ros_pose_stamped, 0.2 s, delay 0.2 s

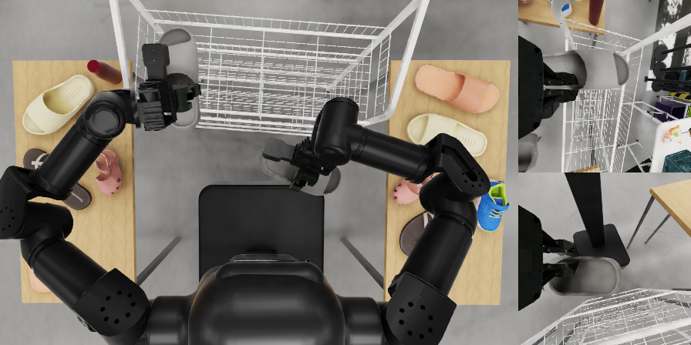R 209 -90 41, -34 16 -93, 89 -27 -37, 6. L 471 193 116, 34 -17 -92, -1 -98 18, 7. Camera 301 7 1109, -6 1 -100, 1 -100 -1
right_pose: {position: {x: 0.2093, y: -0.0896, z: 0.0410}, orientation: {x: -0.792, y: -0.580, z: 0.093, w: 0.166}}
right_gripper: {position: 0.0059}
left_pose: {position: {x: 0.4713, y: 0.1934, z: 0.1159}, orientation: {x: 0.981, y: 0.013, z: 0.173, w: 0.091}}
left_gripper: {position: 0.0065}

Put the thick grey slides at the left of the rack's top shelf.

right_pose: {position: {x: 0.2331, y: -0.0606, z: 0.0762}, orientation: {x: -0.701, y: -0.690, z: 0.114, w: 0.139}}
right_gripper: {position: 0.0000}
left_pose: {position: {x: 0.5017, y: 0.2258, z: 0.0939}, orientation: {x: 0.985, y: -0.055, z: 0.145, w: 0.079}}
left_gripper: {position: 0.0000}
